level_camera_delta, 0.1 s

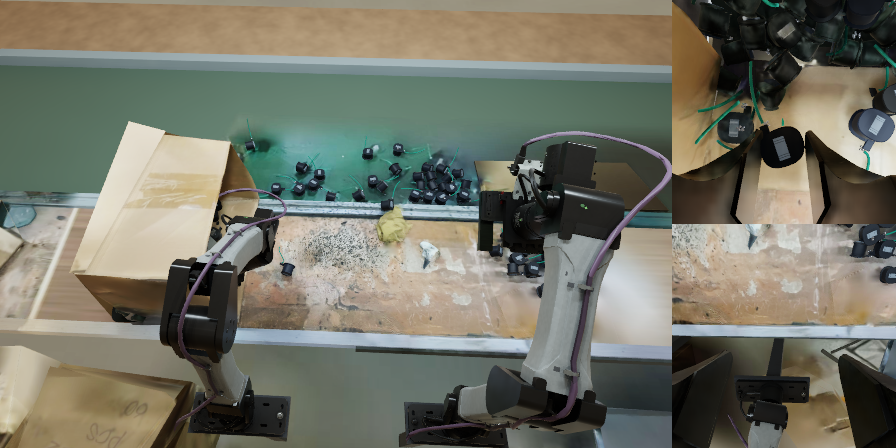R 308 643 343, 1 89 45, 100 2 -6, 87. L -290 882 380, -82 57 0, 0 1 100, 34. Camera 955, 0 86 52, 100 0 0

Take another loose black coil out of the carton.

R500500500 L513502498500504499466
